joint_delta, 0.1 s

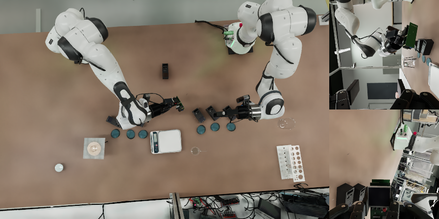R joints 54 31 -20 -112 97 108 115, 400 41 187, -32 89 -33, -39 19 90, 35. L joints -30 20 30 -130 -95 83 -124, 497 252 290, 2 -100 1, 1 -1 -100, 68. Camera 584 -39 1525, -11 1 -99, 7 100 0

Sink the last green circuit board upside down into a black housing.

R470464505447558463520465 L465501483504459537495501
